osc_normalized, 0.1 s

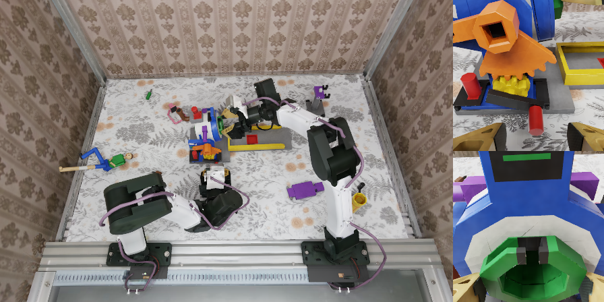R 407 31 130, -4 92 -39, 100 3 -3, 62. L 254 63 72, 97 3 -25, 3 -100 -1, 42. Camera -158 1 948, 49 3 -87, 0 -100 -3

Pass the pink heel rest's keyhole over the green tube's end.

[0.000, 0.000, -0.003, 0.013, -0.002, 0.000, 0.54, 0.000, 0.000, 0.000, 0.000, 0.000, 0.000, 0.10]
